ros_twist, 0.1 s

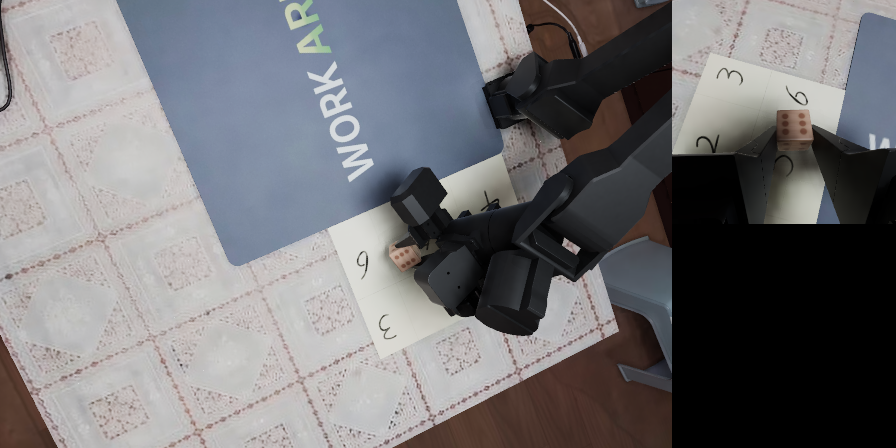R 221 118 56, 44 8 -89, 28 -96 5, 26. Camera 427 -85 748, -18 18 -97, -89 38 24

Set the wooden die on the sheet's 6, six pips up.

twist: {linear: {x: 0.088, y: -0.004, z: -0.031}, angular: {x: 0.29, y: -0.76, z: -0.19}}
gripper: {position: 0.021}
